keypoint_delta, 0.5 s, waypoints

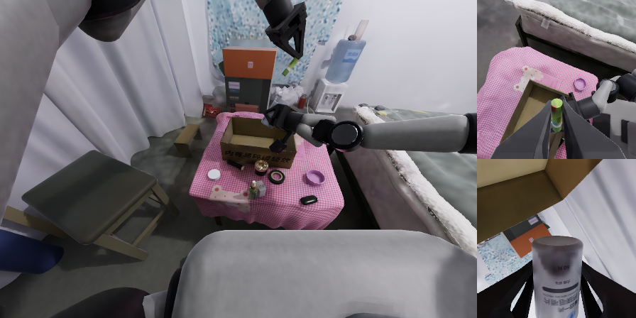R 117 259 468, -48 26 84, -79 -55 -29, 50. L 160 78 476, 64 76 5, 18 -9 -98, 14. Base. Camera 461, -1 72 70, 100 1 0

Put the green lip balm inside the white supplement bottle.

R500500500468478488532522511 L518538512518481518521481491 B500500500
